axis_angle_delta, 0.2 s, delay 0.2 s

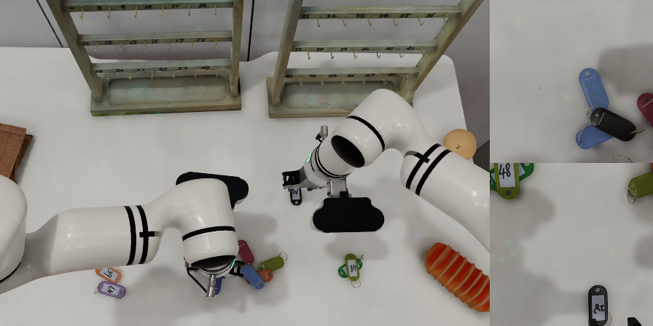R 415 -139 64, 13 7 -99, -3 100 7, 31. L 265 14 54, 0 0 -100, -14 -99 0, 21. Camera 151 3 866, 36 -5 -93, -2 -100 4

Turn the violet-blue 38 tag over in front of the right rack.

right position: -0.2 0.2 1.5; rotation: 0.98 -0.15 -0.09 3.2; gripper: 3.6
left position: 0.0 -0.2 1.3; rotation: -0.99 0.04 -0.10 3.4; gripper: 1.5
